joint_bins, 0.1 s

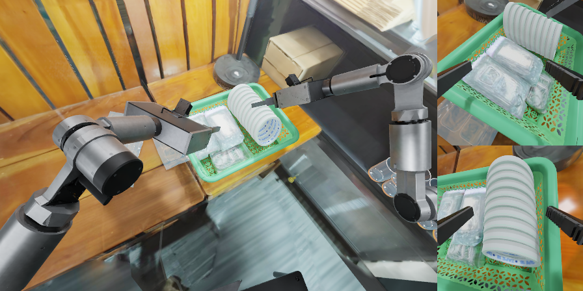R joints 154 -79 -97 -62 36 92 -4, 627 -230 113, 49 40 -78, 30 -91 -27, 92. L joints -132 -99 135 -82 -29 67 -11, 585 -21 122, 42 -64 -64, -72 -67 18, 92. Camera 286 68 559, 44 -23 -87, -26 -96 12

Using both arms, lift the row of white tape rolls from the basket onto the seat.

128 128 128 128 128 128 128 255 127 124 133 138 129 113 135 255
